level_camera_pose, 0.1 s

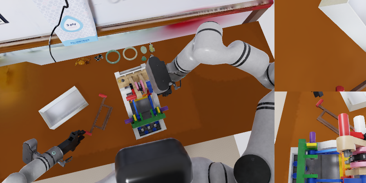R 76 747 208, -27 96 -8, -33 -1 94, 13. L -238 929 49, 43 74 51, 27 -64 72, 24. Camera 975, 0 97 25, 100 0 0
R519687302473596492467499594013 L440732262543574551527436572024

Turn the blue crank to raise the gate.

R519686302473596492467499594000 L441732262543574551527436572024
